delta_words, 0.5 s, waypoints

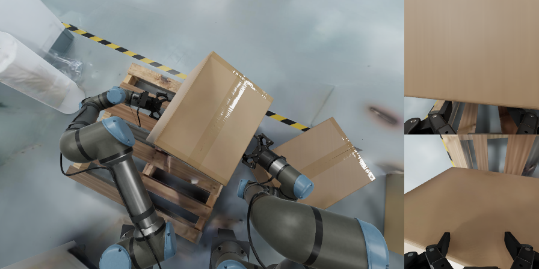R 141 963 180, -55 55 63, -56 31 -76, 88. L -230 1131 396, 94 25 -25, -29 12 -95, 88. Camera 1326, -5 97 22, 100 6 0

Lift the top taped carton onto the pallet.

R left 19 down 18 away 12 tipaway 1 ccw 1 L left 17 down 21 away 3 tipnear 1 cw 2
